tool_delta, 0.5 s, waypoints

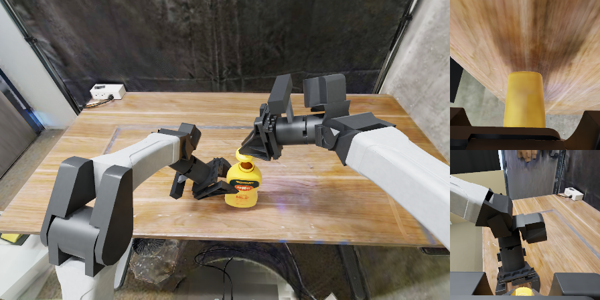R 42 383 364, -89 35 30, 33 1 95, 18. L 30 526 366, 70 72 -5, 9 -1 100, 42. Camera 635, -1 73 69, 100 1 0

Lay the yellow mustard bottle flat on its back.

R502502468479499508486 L500515468489531544488
